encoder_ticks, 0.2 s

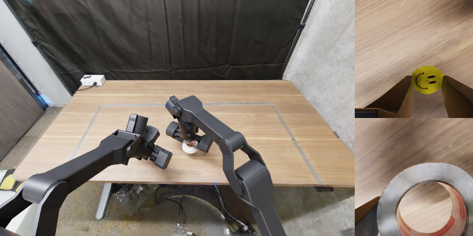R joints 31 139 130 -77 9 61, 428 -25 70, 12 -12 -98, -51 -86 4, 61. L joints -16 95 60 -21 8 12, 385 116 89, 48 -29 -83, -50 -86 1, 21. Camera 37 16 641, 69 2 -72, 1 -100 -2
2400,3634,3522,1167,2156,2746,61,1868,3130,2725,1805,2145,2182,21

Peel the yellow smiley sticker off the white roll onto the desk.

2436,3651,3484,1251,2220,2770,50,1936,3271,2939,1531,2123,2267,16
